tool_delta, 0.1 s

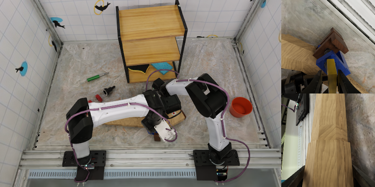R -7 912 355, -66 50 -56, 8 79 61, 57. L 36 832 296, 6 100 0, -77 5 -63, 20. Camera 951, -3 87 49, 100 4 0

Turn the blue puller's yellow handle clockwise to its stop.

R503503500499501497498 L500499499500500500541
